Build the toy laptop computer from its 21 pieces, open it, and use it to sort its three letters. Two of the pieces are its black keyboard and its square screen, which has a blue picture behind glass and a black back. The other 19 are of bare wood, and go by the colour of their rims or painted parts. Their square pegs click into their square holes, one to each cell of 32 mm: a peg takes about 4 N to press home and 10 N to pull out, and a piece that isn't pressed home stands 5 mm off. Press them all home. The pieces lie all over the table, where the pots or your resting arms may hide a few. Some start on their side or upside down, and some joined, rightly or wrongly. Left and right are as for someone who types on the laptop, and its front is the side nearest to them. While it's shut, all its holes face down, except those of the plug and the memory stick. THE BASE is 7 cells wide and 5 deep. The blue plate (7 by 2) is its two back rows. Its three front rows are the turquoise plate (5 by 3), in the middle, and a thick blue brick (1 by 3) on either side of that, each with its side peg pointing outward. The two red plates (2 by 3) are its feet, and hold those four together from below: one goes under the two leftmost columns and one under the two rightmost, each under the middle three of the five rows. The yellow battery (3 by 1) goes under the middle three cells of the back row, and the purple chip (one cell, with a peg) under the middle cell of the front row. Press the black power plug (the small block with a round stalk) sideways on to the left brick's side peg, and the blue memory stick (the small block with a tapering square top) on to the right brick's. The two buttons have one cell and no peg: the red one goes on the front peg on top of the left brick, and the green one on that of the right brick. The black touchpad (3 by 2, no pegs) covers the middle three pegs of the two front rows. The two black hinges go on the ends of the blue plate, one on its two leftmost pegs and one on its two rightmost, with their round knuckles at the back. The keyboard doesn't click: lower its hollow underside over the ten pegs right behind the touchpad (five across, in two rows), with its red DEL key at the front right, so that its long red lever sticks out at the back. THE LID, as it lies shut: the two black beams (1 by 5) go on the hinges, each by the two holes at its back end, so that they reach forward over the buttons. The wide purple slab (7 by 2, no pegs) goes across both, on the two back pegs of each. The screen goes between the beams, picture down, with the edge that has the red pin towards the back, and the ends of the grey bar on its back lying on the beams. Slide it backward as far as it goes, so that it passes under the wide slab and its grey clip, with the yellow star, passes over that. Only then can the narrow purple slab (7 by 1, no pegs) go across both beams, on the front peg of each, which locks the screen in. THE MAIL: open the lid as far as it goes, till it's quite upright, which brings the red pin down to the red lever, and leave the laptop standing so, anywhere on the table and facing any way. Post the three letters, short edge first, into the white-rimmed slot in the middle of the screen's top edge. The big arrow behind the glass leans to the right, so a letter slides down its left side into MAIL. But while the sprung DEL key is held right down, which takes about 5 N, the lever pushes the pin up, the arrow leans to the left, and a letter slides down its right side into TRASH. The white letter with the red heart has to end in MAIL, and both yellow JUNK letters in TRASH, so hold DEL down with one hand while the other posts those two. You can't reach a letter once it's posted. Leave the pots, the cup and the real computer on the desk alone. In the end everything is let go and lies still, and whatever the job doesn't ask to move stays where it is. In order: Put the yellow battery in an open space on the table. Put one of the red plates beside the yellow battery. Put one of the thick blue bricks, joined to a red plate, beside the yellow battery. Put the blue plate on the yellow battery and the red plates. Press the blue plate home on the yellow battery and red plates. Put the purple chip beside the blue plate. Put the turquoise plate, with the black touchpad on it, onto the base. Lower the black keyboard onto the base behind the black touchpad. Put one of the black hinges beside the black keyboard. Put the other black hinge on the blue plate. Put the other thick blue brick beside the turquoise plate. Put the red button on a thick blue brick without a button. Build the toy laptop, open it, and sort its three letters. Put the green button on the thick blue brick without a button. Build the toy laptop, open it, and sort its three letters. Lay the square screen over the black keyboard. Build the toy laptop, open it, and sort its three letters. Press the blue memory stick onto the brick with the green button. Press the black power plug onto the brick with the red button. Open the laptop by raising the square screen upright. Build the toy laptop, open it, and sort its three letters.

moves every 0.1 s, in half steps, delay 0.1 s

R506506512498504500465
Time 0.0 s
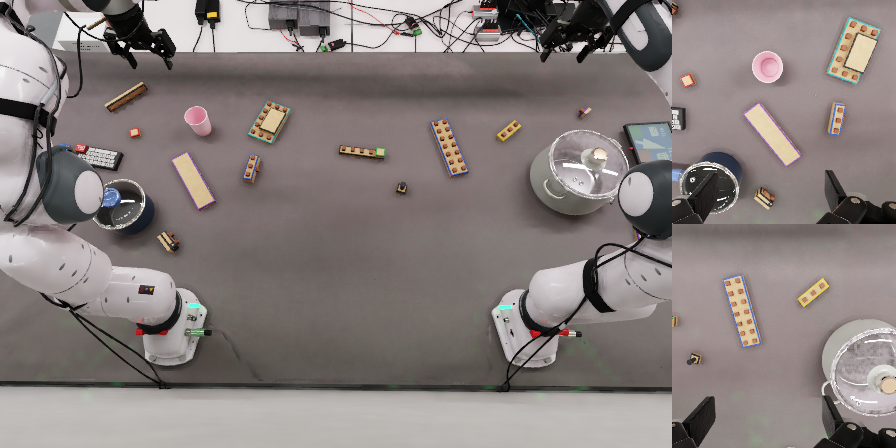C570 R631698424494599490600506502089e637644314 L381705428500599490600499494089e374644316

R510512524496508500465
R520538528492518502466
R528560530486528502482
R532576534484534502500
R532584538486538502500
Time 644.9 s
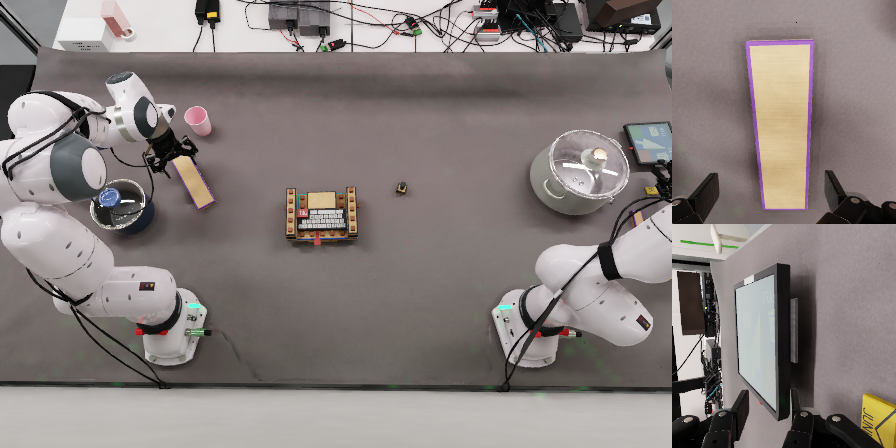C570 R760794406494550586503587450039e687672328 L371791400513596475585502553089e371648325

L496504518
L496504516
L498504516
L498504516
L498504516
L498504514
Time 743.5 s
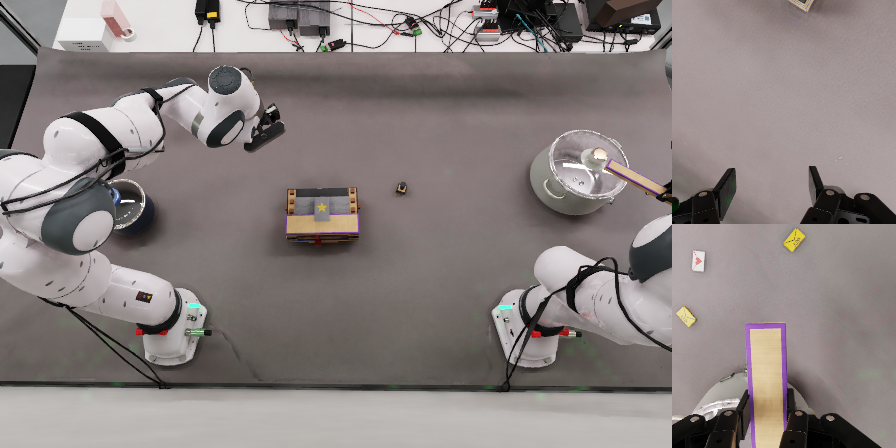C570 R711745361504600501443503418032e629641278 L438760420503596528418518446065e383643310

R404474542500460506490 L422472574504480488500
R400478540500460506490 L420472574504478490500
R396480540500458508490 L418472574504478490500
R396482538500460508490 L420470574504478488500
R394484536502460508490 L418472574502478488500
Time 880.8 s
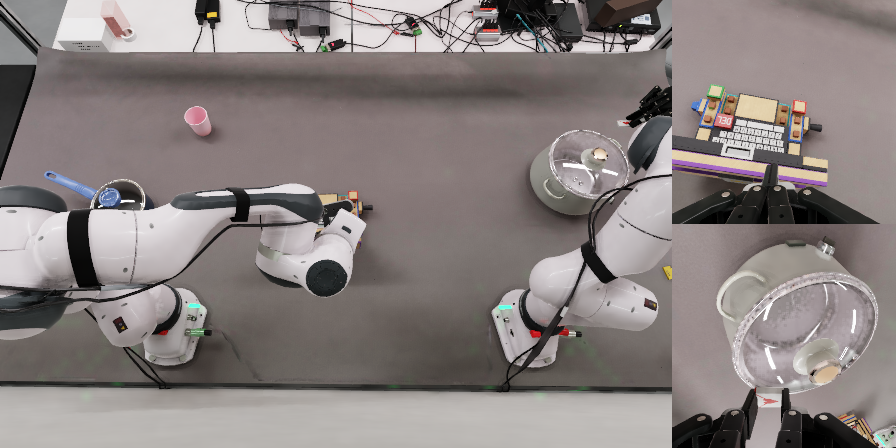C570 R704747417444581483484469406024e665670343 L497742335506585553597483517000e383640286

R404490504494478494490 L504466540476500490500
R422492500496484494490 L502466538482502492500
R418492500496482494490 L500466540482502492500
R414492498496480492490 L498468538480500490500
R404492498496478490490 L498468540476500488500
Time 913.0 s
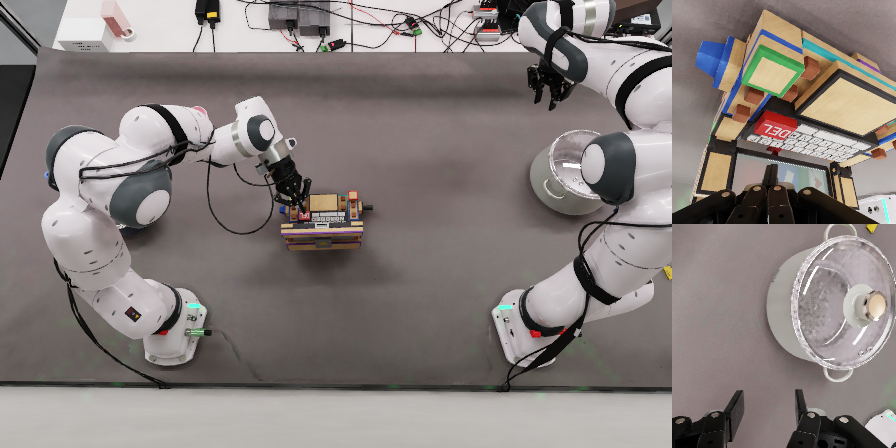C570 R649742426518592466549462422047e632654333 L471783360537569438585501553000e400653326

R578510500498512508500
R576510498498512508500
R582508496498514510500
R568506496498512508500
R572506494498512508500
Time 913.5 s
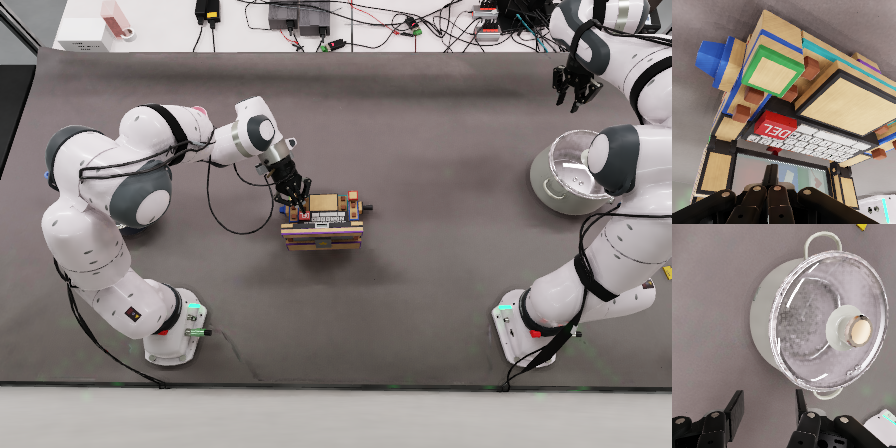C570 R665744425510593464545463418047e638656335 L471783360537569438585501553000e400653326

R576508494498510508500
R582510492498512508500
R570510494498510508500
R572512492498510508500
R576512490498510508500
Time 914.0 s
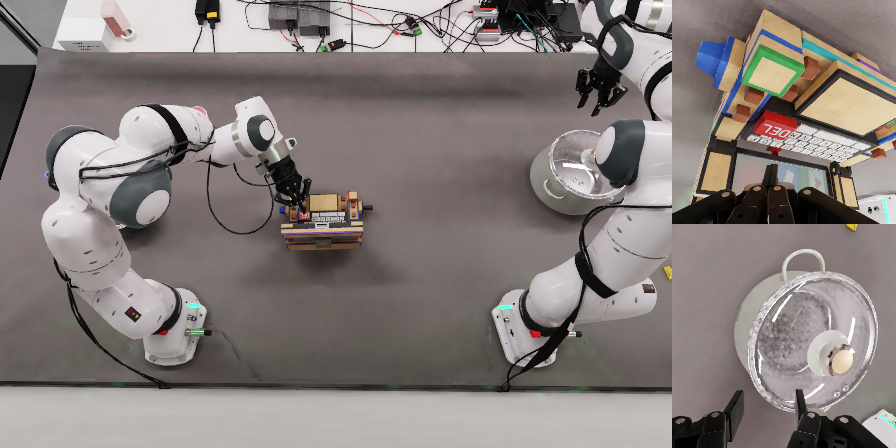C570 R680746423502593462541465416047e643658338 L471783360537569438585501553000e400653326

R584512488498512510500
R570510490500510508500
R574512488500512508500
R574516486500512508500
R582518484500512510500
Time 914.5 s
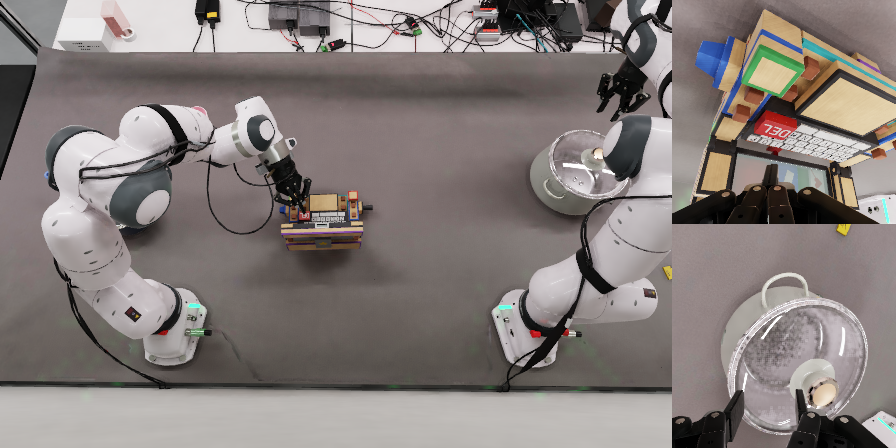C570 R694748421493592462537467413047e649661341 L471783360537569438585501553000e400653326

R570516486500510508500
R574518484500510508500
R574520482500510508500
R580522478500512510500
R564518482500510508500
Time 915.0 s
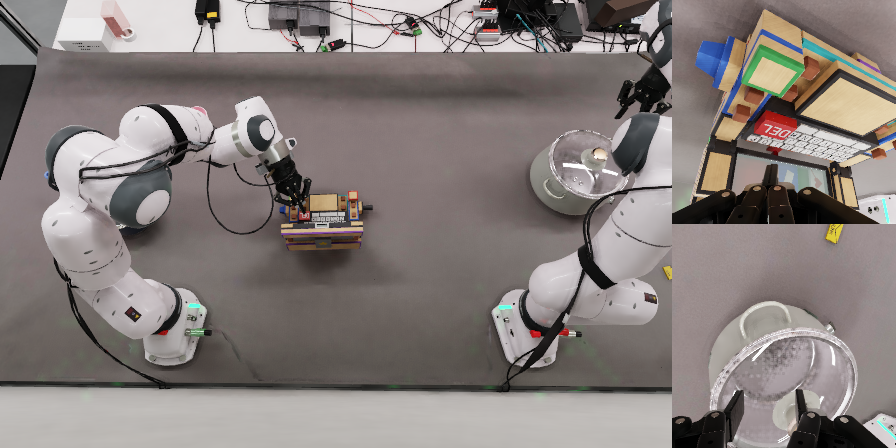C570 R708752416484592464534470411047e656665343 L471783360537569438585501553000e400653326

R568520480502510508500
R570522480502510508500
R578526476502512508500
R564520482502510506500
R566526480502510506500
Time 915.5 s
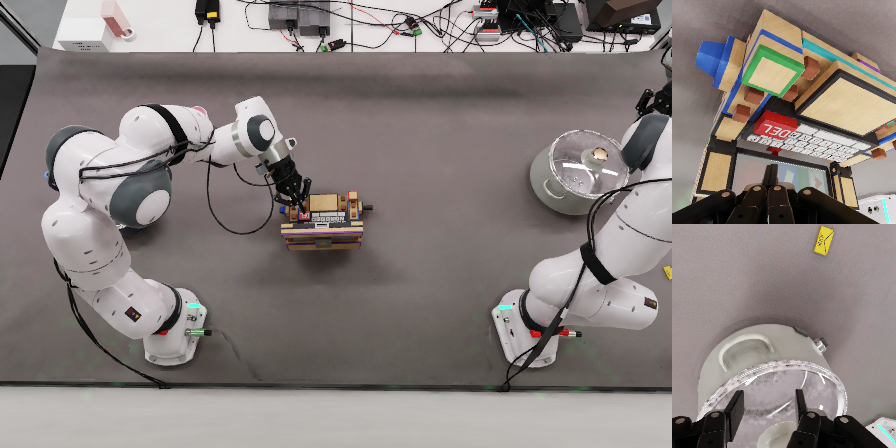C570 R722756412476591467529474408047e664670344 L471783360537569438585501553000e400653326

R568528478504510508500
R576532476504510508500
R564526480502508506500
R566532476502508506500
R566536476504510506500
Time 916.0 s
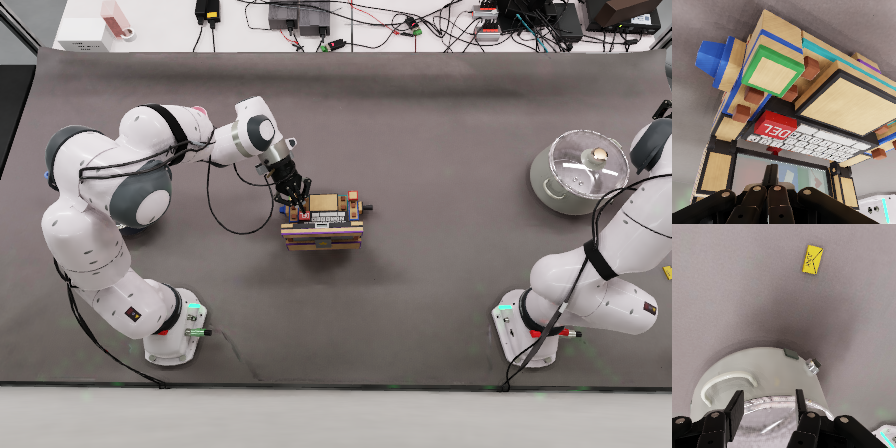C570 R734762407469591471526478406047e673676344 L471783360537569438585501553000e400653326

R572542474504510508500
R558532478504510506500
R560538474504510508500
R558544474504510508500
R562550470506510508500
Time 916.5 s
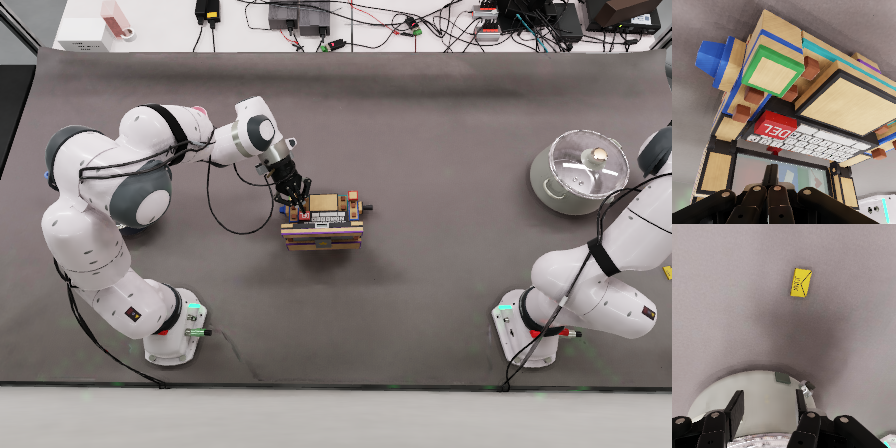C570 R745769401463589476521483404047e682683344 L471783360537569438585501553000e400653326

R552542478504508506500
R550548476504510508500
R546554476506510508500
R550562472508512510500
R540550478506510506500
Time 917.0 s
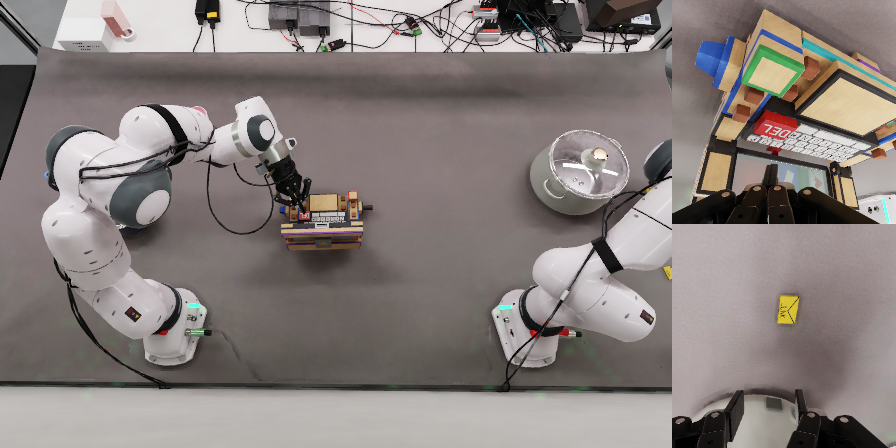C570 R754779395456588481517488402047e690692341 L471783360537569438585501553000e400653326

R540554478508512506500
R536552482508512506500
R534552484508512506500
R530544490508510504500
R528540494508508502500
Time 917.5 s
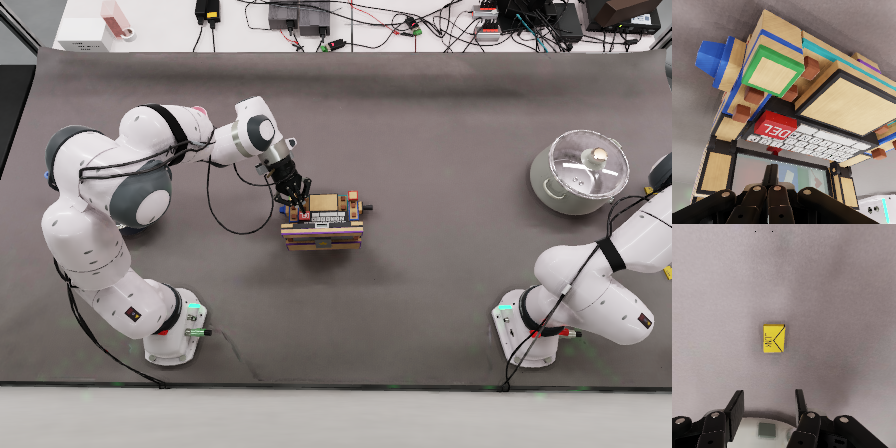C570 R760789390450586488511493401047e696699338 L471783360537569438585501553000e400653326

R524534500508508500500
R522530502508508500500
R522528504506508498500
R520524504506506498500
R522524508506506496500
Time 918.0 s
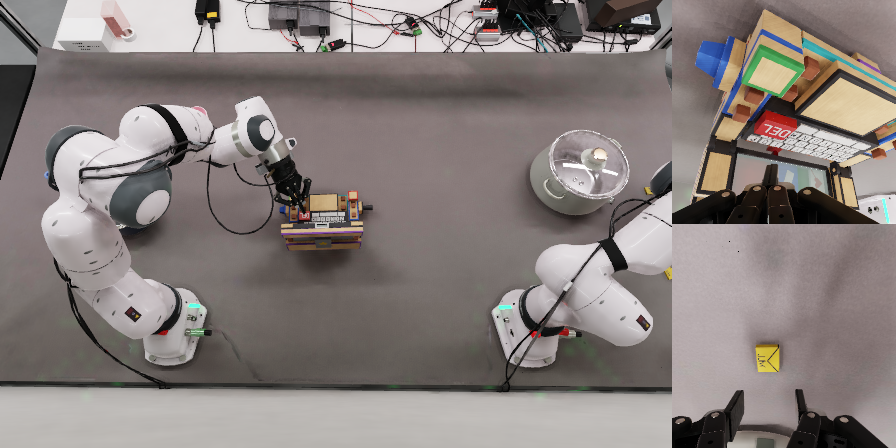C570 R762794388447585493508497400047e699703336 L471783360537569438585501553000e400653326

R522522510506506494500
R522522510506506494500
R518516510504506494500
R516512508504504496500
R514510510504504496500
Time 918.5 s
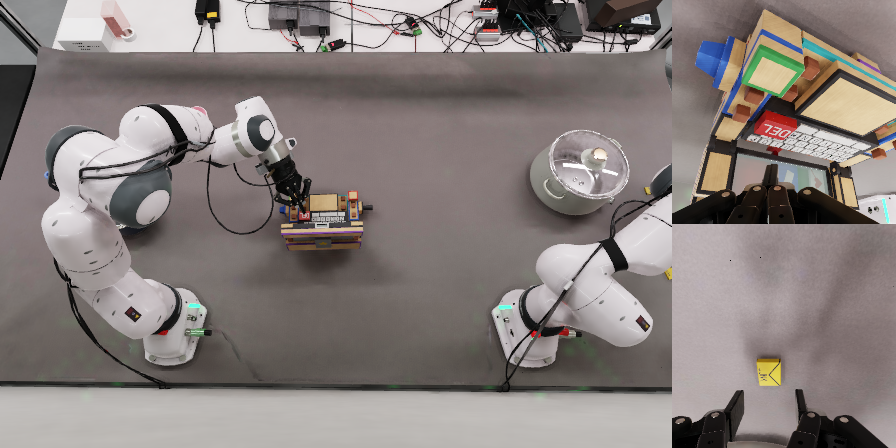C570 R764797389448585495507499400047e700705336 L471783360537569438585501553000e400653326

R514508508504504496500
R514506508502504496500
R512506506502504496500
R512506506502504496500
R510506506
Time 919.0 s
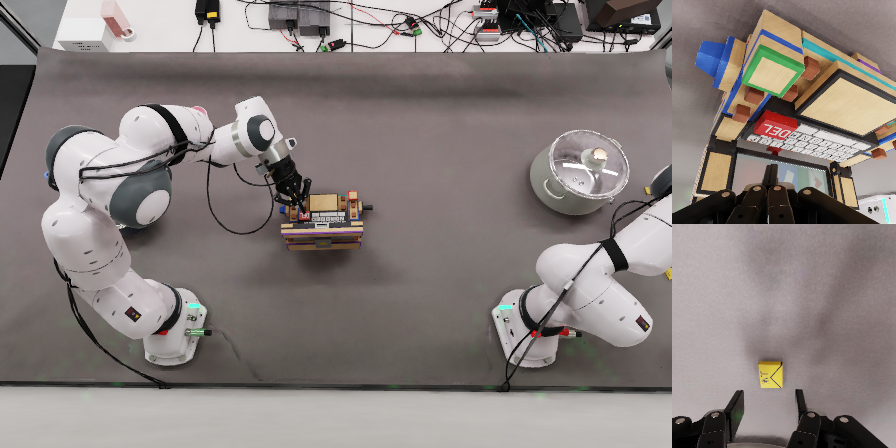C570 R764797389448585496507500400047e701706335 L471783360537569438585501553000e400653326

R510506506
R510506506
R510506506
R510506506
R508506504
R504504502
hold
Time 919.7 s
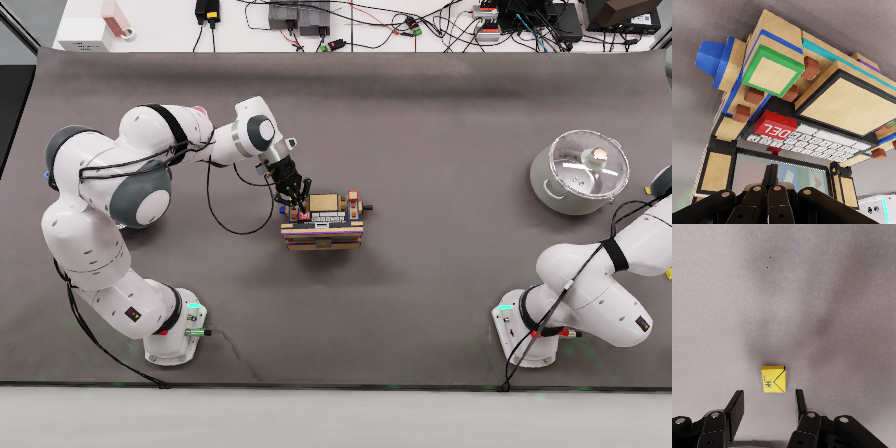C570 R766797390449586498506501400047e701706335 L471783360537569438585501553000e400653326

hold
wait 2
R492512494496502502500
R484524488494502504500
R484524488494502504500
R484528488
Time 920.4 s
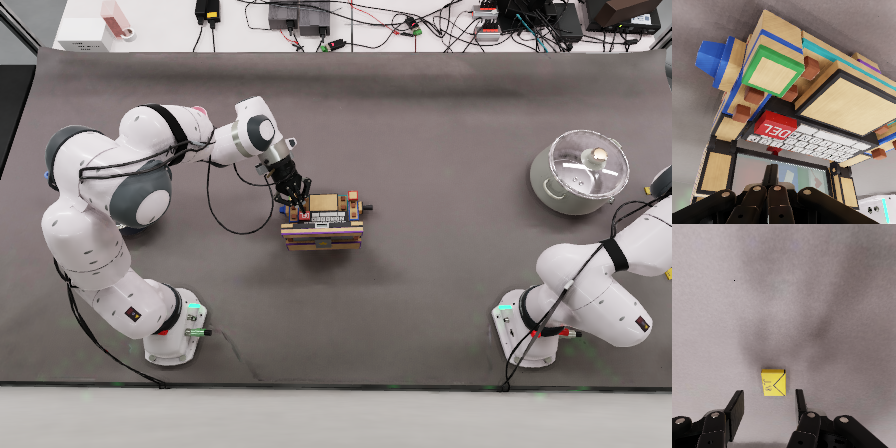C570 R765800389448585498505500400047e701706335 L471783360537569438585501553000e400653326

R486526490
R484524492
R484520494
R484514494
R484510498500498498500
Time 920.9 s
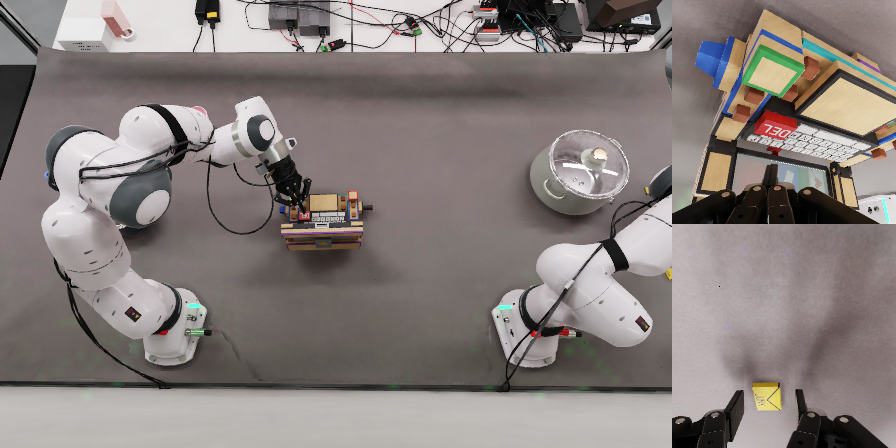C570 R763805389447585498504499400047e701707336 L471783360537569438585501553000e400653326

R486510502
R486504500
R486500500
R488500500500498498500
R490500500
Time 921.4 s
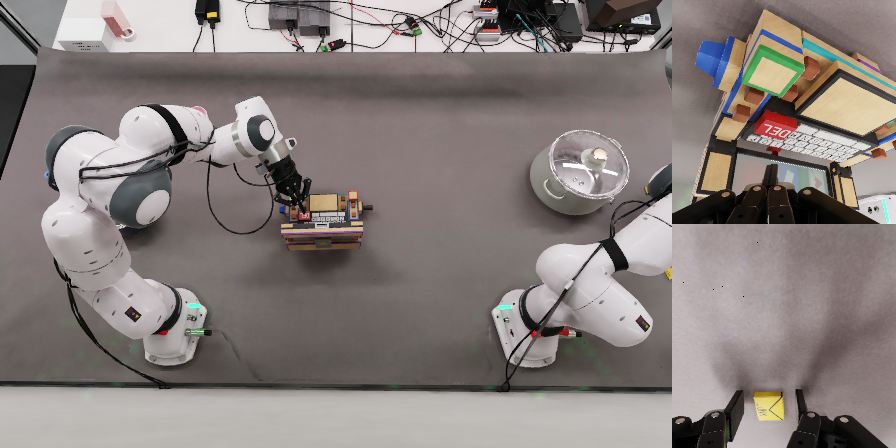C570 R763807389448586498504500400047e700707336 L471783360537569438585501553000e400653326

R490502502502498498500
R490502500
R490502500
R488502498
R488502498
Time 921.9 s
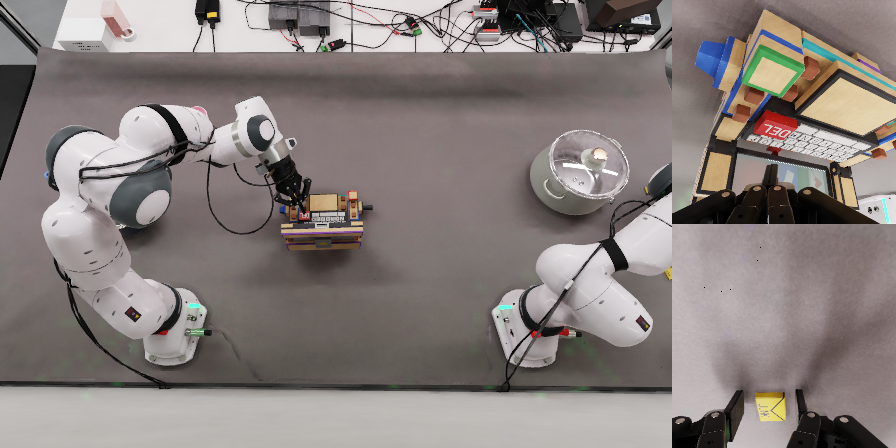C570 R763807390449586498504500400047e700706336 L471783360537569438585501553000e400653326

R488502498
R488502498
R488502498
R488502498
R490502496
R492502494
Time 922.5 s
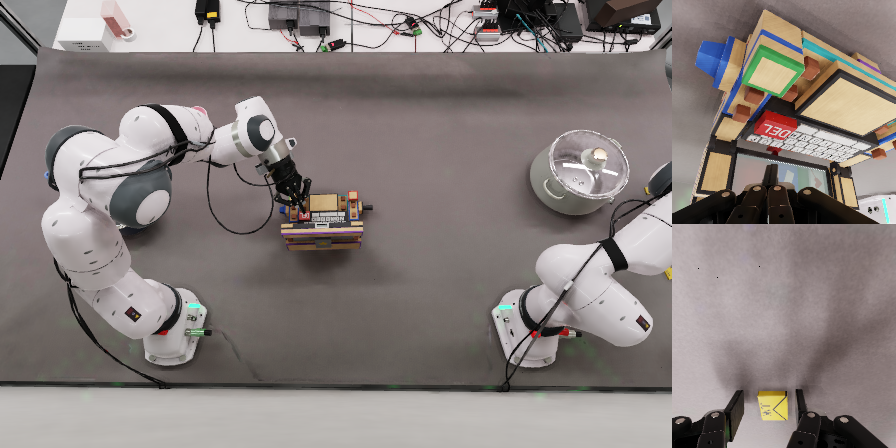C570 R762807390450586498504501400047e699705337 L471783360537569438585501553000e400653326

R496502494
R498502494
R498502494
R498502494
R498502494
R498502494
R498502494
R498502494
R498502494
R498502494
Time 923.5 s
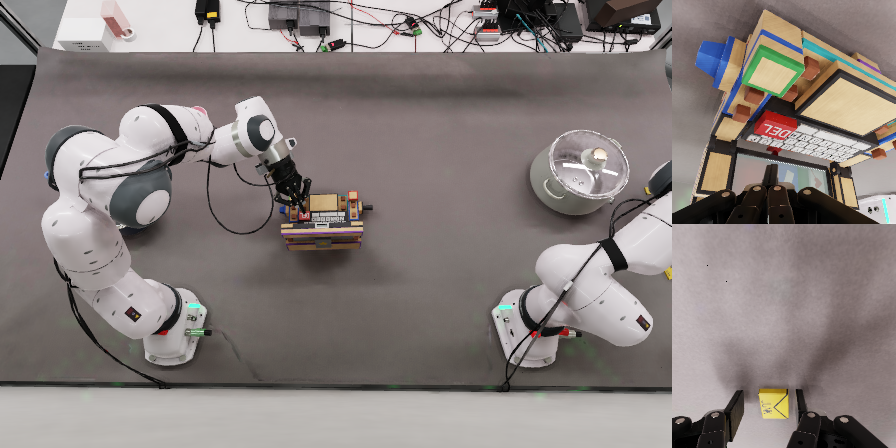C570 R762807390449586499504501400047e699704337 L471783360537569438585501553000e400653326

R498502494
R500502494
R500502494498498500460
R500502494498498500460
R500502494498498500460
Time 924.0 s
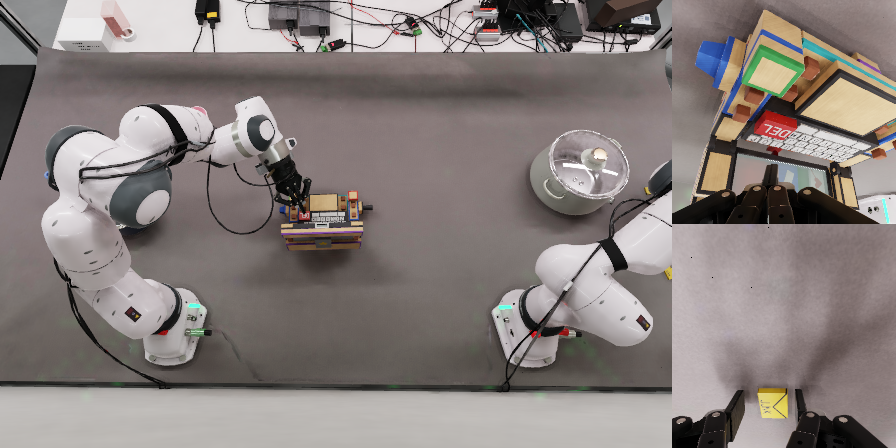C570 R762806389449586498505500400031e699704337 L471783360537569438585501553000e400653326

R498504500500498500470
R498504502500500500477
R498504504500500500477
R498504504500500500477
R498504504
R498504504
R498504504
R498504504
R498504504
R498504502
R498504502
R498504504
R498504504
R498504504
R504484508500500498490
R510462512502500496490
R518436520504498492490
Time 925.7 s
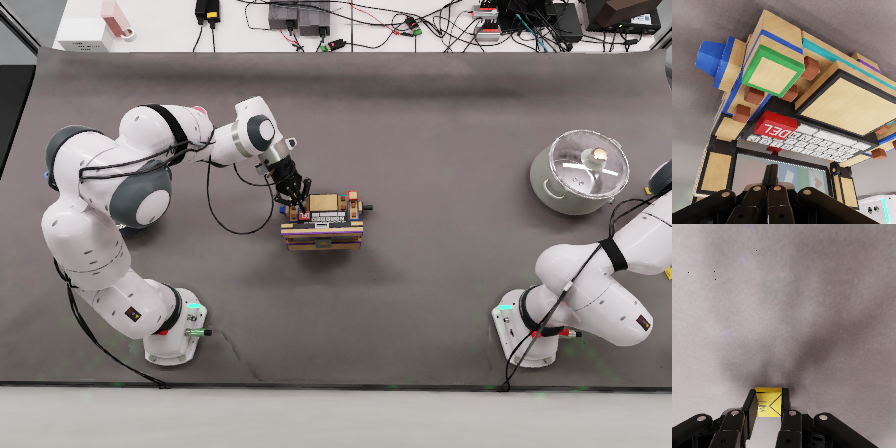C570 R762806390449586498505501400024e699703337 L471783360537569438585501553000e400653326

R528410526506498490490
R532390532504496488490
R532382534502494488490
R530388532500492488490
R518392526494490488490
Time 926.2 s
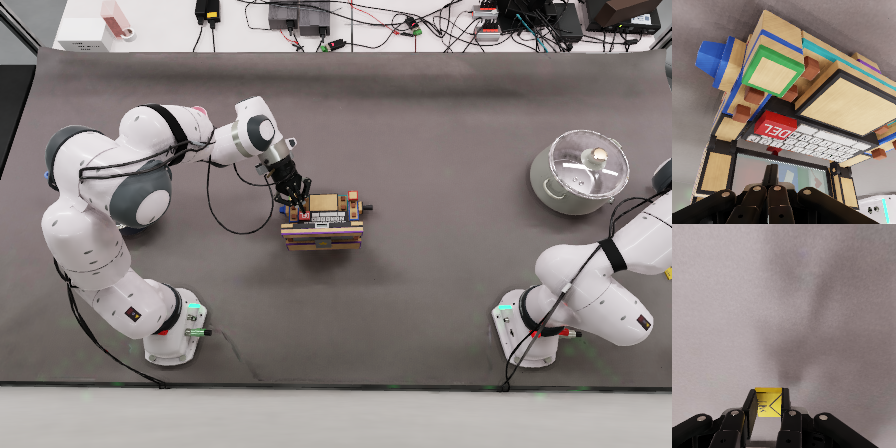C570 R765791396454589501508505400024e697699337 L471783360537569438585501553000e400653326

R508394518486490490490
R500398512482490490490
R482400502478494494490 L498512498
R470404492476496496490 L498522496498500502500
R458406482472496500490 L496532492
